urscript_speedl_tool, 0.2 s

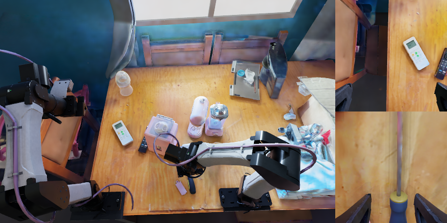R 63 832 240, -3 99 12, 99 1 14, 46. L -367 558 383, -1 90 43, 100 -2 6, 90. Camera 861, -2 83 55, 100 3 0

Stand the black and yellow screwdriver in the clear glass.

speedl(in_tool([0.000, 0.003, -0.004, 0.02, 0.00, 0.00]), a=5) # right
rq_move(125) # right
speedl(in_tool([0.000, 0.000, 0.000, 0.00, 0.00, 0.00]), a=5) # left
rq_move(0) # left
